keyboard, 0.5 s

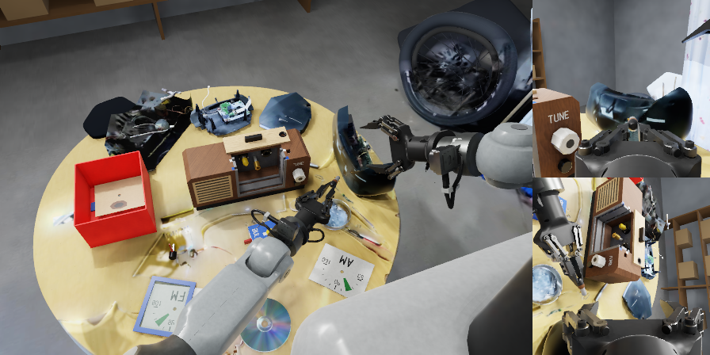R 223 634 584, -54 60 59, -23 -78 58, 89. L 169 785 588, 57 11 82, 82 0 -57, 14. Camera 891, 0 79 62, 100 0 0

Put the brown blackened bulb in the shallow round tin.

L> d11 f38 s26 k11 e19 j13 x7
